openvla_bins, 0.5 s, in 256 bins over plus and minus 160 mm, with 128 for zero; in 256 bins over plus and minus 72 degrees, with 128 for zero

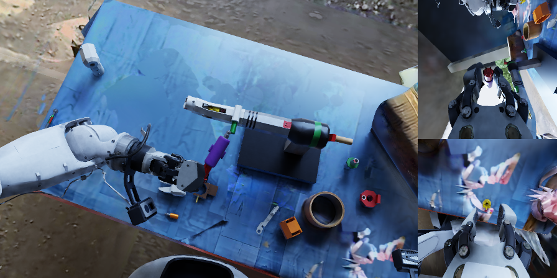R 404 332 739, 5 -6 100, 100 9 -4, 43. L -16 75 652, 94 28 -21, 22 -1 97, 23. Camera 857, 0 -31 -95

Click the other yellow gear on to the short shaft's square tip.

128 129 151 141 129 127 94 128 128 128 128 128 128 0
